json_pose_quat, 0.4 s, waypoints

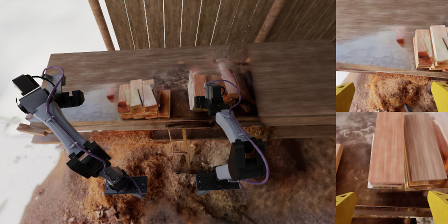R 397 -206 164, 71 -1 -70, 0 -100 2, 85. L 320 436 337, 66 3 -75, 7 -100 2, 93. Camera -129 11 959, 50 -1 -87, -4 -100 -1
{"right": {"position": [0.397, -0.206, 0.164], "rotation": [0.008, 0.923, 0.002, 0.385], "gripper": 0.085}, "left": {"position": [0.320, 0.436, 0.337], "rotation": [0.005, -0.935, -0.034, -0.354], "gripper": 0.093}}

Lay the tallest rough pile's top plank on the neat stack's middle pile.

{"right": {"position": [0.448, -0.195, 0.163], "rotation": [0.016, 0.872, -0.023, 0.488], "gripper": 0.084}, "left": {"position": [0.339, 0.464, 0.361], "rotation": [0.000, -0.907, 0.000, -0.420]}}
